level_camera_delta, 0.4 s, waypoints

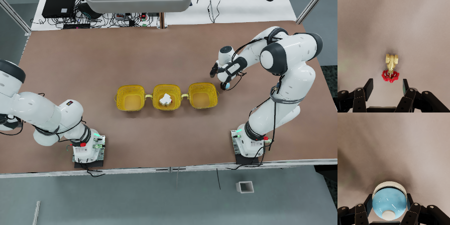R 417 1179 689, 25 96 -13, 46 0 89, 65. L -794 1095 434, 34 91 22, -54 0 84, 60. Camera 1197, -1 93 37, 100 1 0

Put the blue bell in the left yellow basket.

R389370483497467509460 L500500500500500500499
